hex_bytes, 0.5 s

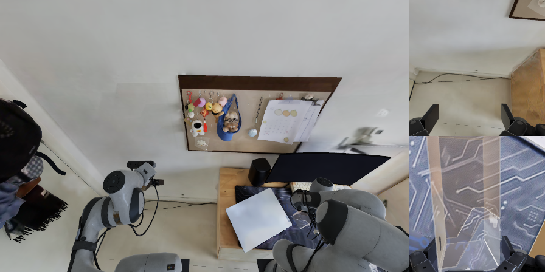R 611 1088 337, 7 98 -17, 33 -19 -93, 90. L -287 765 410, 1 88 47, 100 -2 2, 89. Camera 1153, -1 71 70, 100 2 0

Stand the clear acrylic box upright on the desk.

8057A38469F57FE7FA000800800800800800800015
